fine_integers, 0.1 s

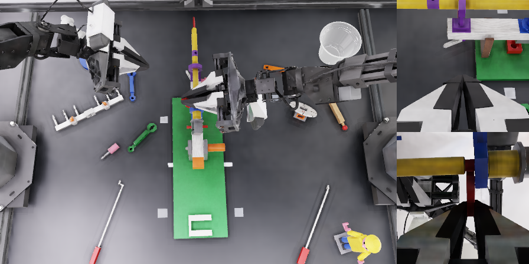R 105 21 156, -3 97 -26, -100 -3 2, 5. L 192 118 124, 2 -82 -58, -100 -3 1, 0. Camera -156 -7 800, 29 1 -96, -1 -100 -1
10488,2092,15596,-14164,13963,11038,489,19201,11796,12399,16759,-16158,8548,0

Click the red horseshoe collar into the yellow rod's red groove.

10441,1954,15296,-14164,13964,11026,0,19198,11797,12401,16747,-16166,8561,0
